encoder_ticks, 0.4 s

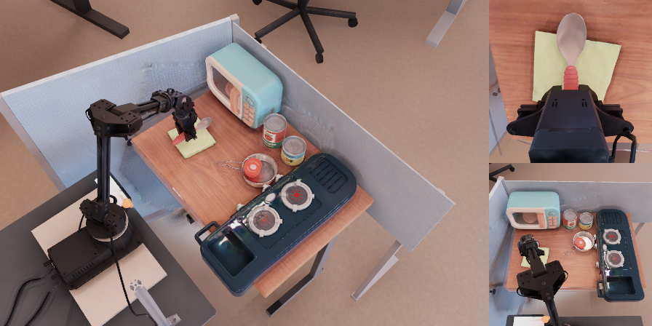R joints 24 23 13 -2 50 20, 313 137 35, 2 1 -100, 7 -100 -1, 21. Camera -10 -542 1068, 33 41 -85, 79 -62 0
2317,2315,2200,2021,2616,2280,21

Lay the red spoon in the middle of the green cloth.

2317,2334,2217,2019,2587,2283,38
